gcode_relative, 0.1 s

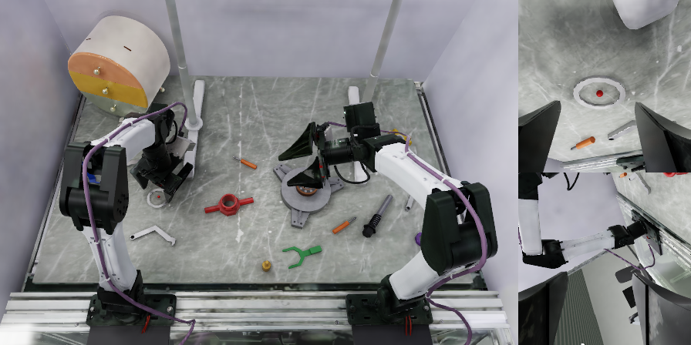R 276 -57 210, 3 94 -35, -39 -31 -87, 69. L 311 282 32, 0 0 -100, -52 -85 0, 81. Camera -175 42 954, 51 -4 -86, -1 -100 4

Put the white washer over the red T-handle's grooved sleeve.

T1 G91 G1 X0.0 Y0.0 Z0.0 A0.0 B0.0 C0.0 S70.4
T2 G91 G1 X-0.2 Y0.0 Z-0.3 A0.0 B0.0 C0.0 S81.8
